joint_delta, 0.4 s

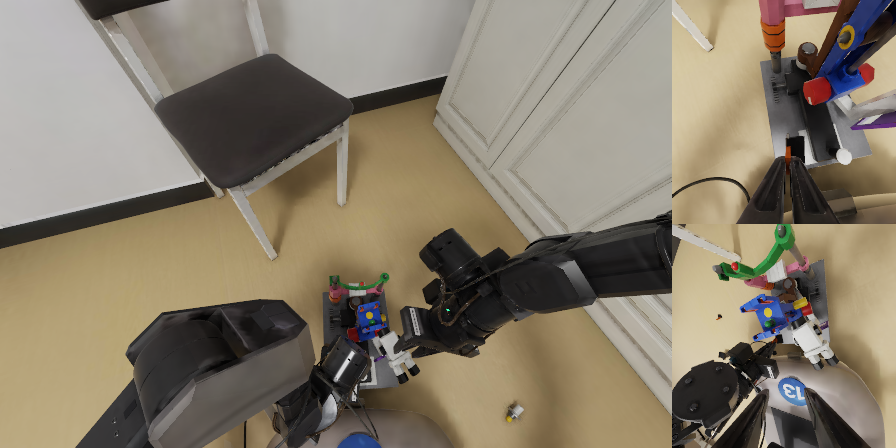R joints 34 115 -68 19 14 35, 260 -78 359, -26 43 -86, -15 -90 -40, 33. L joints -46 146 -56 -36 25 -29, 233 50 183, 24 -9 -97, -14 -99 5, 5. Camera 230 40 823, 51 0 -86, -1 -100 0

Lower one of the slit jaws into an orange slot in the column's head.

R458560422563597554499 L409481539416608346495
